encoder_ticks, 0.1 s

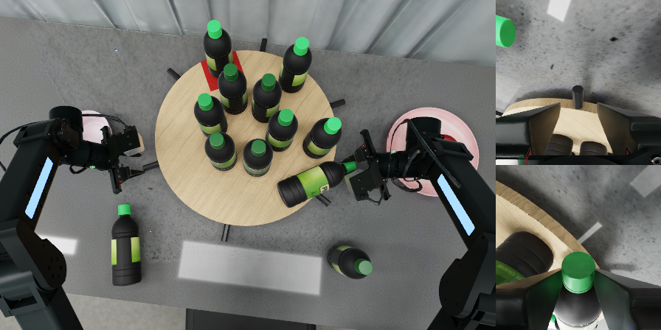R joints -11 141 96 -46 -37 -132, 451 -233 78, 10 59 -80, -83 -39 -39, 30. L joints 13 152 115 -62 30 85, 461 278 64, 0 -52 -85, 93 31 -19, 47. Camera 314 1 853, 18 1 -98, 0 -100 -1
1920,3651,3141,1524,1631,544,30,2202,3772,3358,1346,2388,3013,47

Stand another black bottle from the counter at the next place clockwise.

1916,3545,3093,1451,1626,534,19,2202,3772,3358,1346,2388,3013,48
